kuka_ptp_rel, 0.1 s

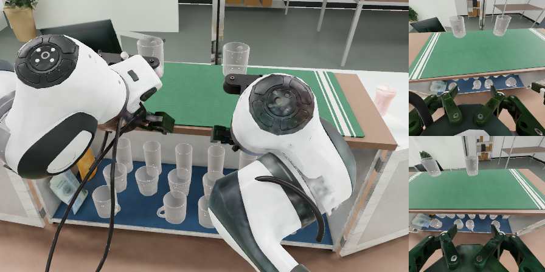R joints -29 -59 67 -119 30 127 34, 372 -66 473, 72 1 -70, 0 -100 -1, 88. L joints 4 -44 -48 -134 -13 138 -30, 384 150 487, 66 -13 -74, -16 -99 3, 87. Camera -177 1 903, 79 3 -61, 6 -100 2

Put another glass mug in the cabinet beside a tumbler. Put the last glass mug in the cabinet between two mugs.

R: PTP_REL {A1 -3.14, A2 1.82, A3 0.61, A4 5.08, A5 -0.55, A6 -2.22, A7 -0.19}
L: PTP_REL {A1 0.41, A2 1.51, A3 1.93, A4 2.45, A5 0.18, A6 -1.08, A7 2.70}
L: GRIP(87.4)
